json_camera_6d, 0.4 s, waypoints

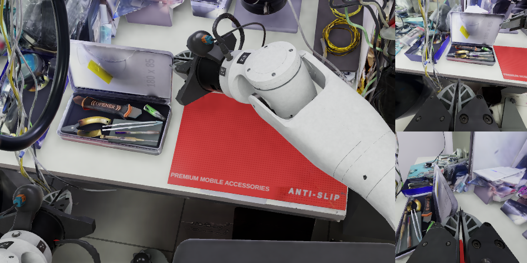R -49 -126 932, -66 -22 72, 58 -76 30, 0. L -214 95 852, 11 -41 91, 99 0 -12, 0. Camera 856, -10 -44 -89
{"right": {"position": [-0.049, -0.126, 0.932], "rotation": [-0.477, -0.613, -0.630, 0.577, -0.759, 0.301], "gripper": 0.000}, "left": {"position": [-0.214, 0.095, 0.852], "rotation": [-0.050, -0.914, -0.404, 0.993, -0.003, -0.117], "gripper": 0.000}}

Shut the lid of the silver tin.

{"right": {"position": [-0.055, -0.108, 0.914], "rotation": [-0.471, -0.621, -0.627, 0.593, -0.749, 0.296], "gripper": 0.000}, "left": {"position": [-0.214, 0.096, 0.852], "rotation": [-0.057, -0.913, -0.404, 0.994, -0.013, -0.112], "gripper": 0.000}}
